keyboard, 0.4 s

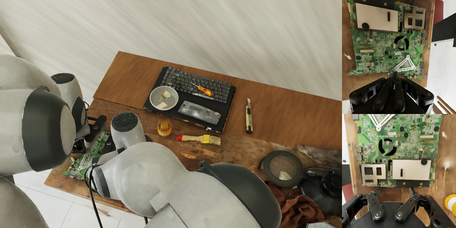R -127 930 333, -3 100 -1, 30 1 95, 89. L -333 911 399, -7 97 -21, -29 -22 -93, 2. Camera 941, 0 85 53, 100 0 0

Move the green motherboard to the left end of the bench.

R> a12 f4 w6 q1 x1 L> a13 f4 w3 q1
